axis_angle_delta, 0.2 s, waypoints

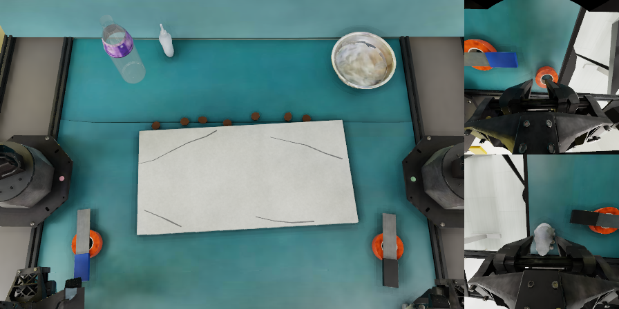R -278 -365 32, -6 35 -94, 100 -1 -7, 56. L -260 366 33, -5 -2 -100, -99 -14 6, 31. Camera -172 3 792, 29 1 -96, 0 -100 -1

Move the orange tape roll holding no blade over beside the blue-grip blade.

right position: 0.8 -0.2 -0.6; rotation: -0.17 -0.98 0.02 1.9; gripper: 6.1
left position: 1.0 0.4 -1.2; rotation: 0.41 -0.91 -0.09 3.0; gripper: 3.3
